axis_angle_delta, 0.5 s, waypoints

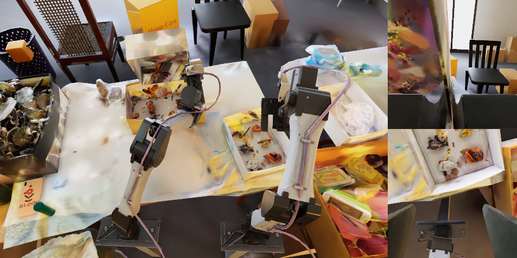R 270 -277 303, 46 -1 -89, -4 -100 -1, 87. L 599 24 307, 86 20 47, 20 -98 6, 3. Camera -152 -32 934, 55 3 -83, 4 -100 -1

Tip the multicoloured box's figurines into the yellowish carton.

right position: 0.0 0.0 0.0
left position: 0.3 -1.8 -1.2; rotation: 0.59 -0.74 0.33 14.1; gripper: 0.0
